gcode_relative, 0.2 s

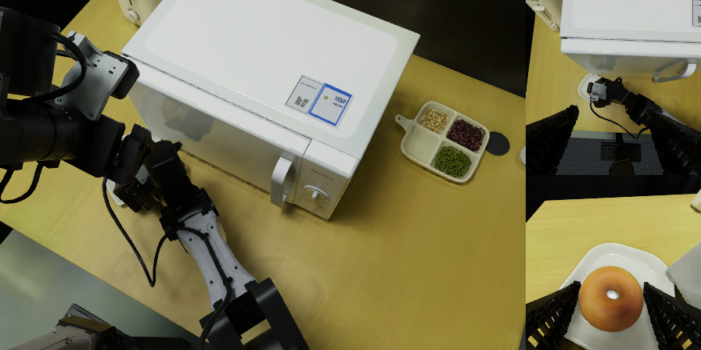R 310 375 22, 14 84 -53, 99 -17 -1, 87. L 277 280 308, 49 1 -87, 1 -100 -1, 94. Camera 148 2 765, 34 17 -93, 46 -89 0

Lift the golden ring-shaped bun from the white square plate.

T1 G91 G1 X0.5 Y0.0 Z0.0 A0.0 B0.0 C0.0 S87.3
